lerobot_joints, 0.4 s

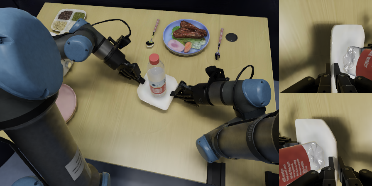R joints -51 -121 -135 30 116 64, 435 2 49, 21 72 -66, -17 -64 -75, 9. L joints -75 -112 -115 -73 50 41, 476 142 51, -21 -72 -66, -18 -63 75, 8. Camera 74 1 760, 43 17 -89, 20 -98 -9
{"right_j1.pos": -50.8, "right_j2.pos": -120.9, "right_j3.pos": -135.3, "right_j4.pos": 29.6, "right_j5.pos": 115.5, "right_j6.pos": 64.3, "right_grip.pos": 10, "left_j1.pos": -75.2, "left_j2.pos": -112.4, "left_j3.pos": -114.9, "left_j4.pos": -72.9, "left_j5.pos": 49.7, "left_j6.pos": 41.2, "left_grip.pos": 9}

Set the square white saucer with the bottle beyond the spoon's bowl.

{"right_j1.pos": -48.4, "right_j2.pos": -121.8, "right_j3.pos": -133.4, "right_j4.pos": 30.4, "right_j5.pos": 110.9, "right_j6.pos": 69.4, "right_grip.pos": 0, "left_j1.pos": -75.1, "left_j2.pos": -116.1, "left_j3.pos": -108.2, "left_j4.pos": -78.9, "left_j5.pos": 51.9, "left_j6.pos": 45.8, "left_grip.pos": 0}
